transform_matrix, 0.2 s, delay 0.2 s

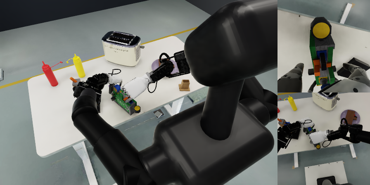R 418 43 109, 26 20 -94, -26 96 13, 71, tips -21 100 188, -18 185 200, -34 117 152, -55 123 145, -76 129 139. L 533 77 74, -11 -7 -99, 54 -84 0, 48, tips 20 123 171, 22 204 183, 30 145 130, 52 150 125, 74 154 119. Camera -105 274 811, 58 -31 -75, -47 -88 0
right matrix: -0.931 -0.255 0.260 0.418 -0.206 0.958 0.201 0.043 -0.300 0.133 -0.945 0.109; gripper: 0.071; thumb: -0.021 0.100 0.188; index: -0.018 0.185 0.200; middle: -0.034 0.117 0.152; ring: -0.055 0.123 0.145; little: -0.076 0.129 0.139
left matrix: 0.833 0.541 -0.115 0.533 0.536 -0.841 -0.070 0.077 -0.134 -0.003 -0.991 0.074; gripper: 0.048; thumb: 0.020 0.123 0.171; index: 0.022 0.204 0.183; middle: 0.030 0.145 0.130; ring: 0.052 0.150 0.125; little: 0.074 0.154 0.119

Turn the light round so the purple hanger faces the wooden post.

right matrix: -0.997 0.001 0.077 0.398 0.037 0.884 0.466 0.026 -0.068 0.468 -0.881 0.131; gripper: 0.079
left matrix: 0.833 0.541 -0.117 0.533 0.535 -0.841 -0.078 0.077 -0.141 0.002 -0.990 0.075; gripper: 0.000
